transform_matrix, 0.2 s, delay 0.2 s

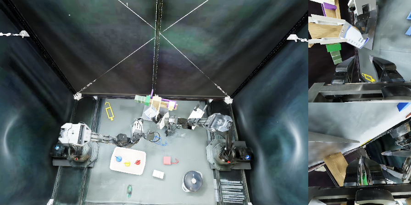R 238 13 65, 24 88 -41, -78 43 45, 1. L 194 80 118, 79 -25 -56, -57 6 -82, 46. Camera -205 21 1227, 44 -2 -90, 1 -100 3
right matrix: -0.570 -0.784 0.245 0.238 -0.210 0.427 0.879 0.013 -0.794 0.450 -0.408 0.065; gripper: 0.001
left matrix: -0.236 -0.566 0.789 0.194 -0.967 0.061 -0.246 0.080 0.091 -0.822 -0.563 0.118; gripper: 0.046

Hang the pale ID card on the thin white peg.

right matrix: -0.574 -0.780 0.251 0.241 -0.203 0.432 0.879 0.014 -0.793 0.453 -0.406 0.064; gripper: 0.000
left matrix: -0.235 -0.567 0.789 0.194 -0.968 0.061 -0.244 0.080 0.090 -0.821 -0.563 0.118; gripper: 0.045
